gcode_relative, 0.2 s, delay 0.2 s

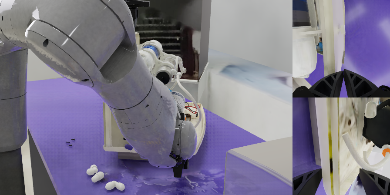R 414 -215 59, 58 67 -46, 24 40 89, 49. L 419 183 297, 8 0 -100, -78 62 -7, 11. Camera -54 -954 468, 41 86 -31, 90 -43 1

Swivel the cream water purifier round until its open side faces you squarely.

T1 G91 G1 X-6.1 Y1.1 Z-0.5 A-0.2 B0.0 C-1.5 S44.0
T2 G91 G1 X6.3 Y0.6 Z0.1 A-0.1 B0.4 C-1.6 S0.0
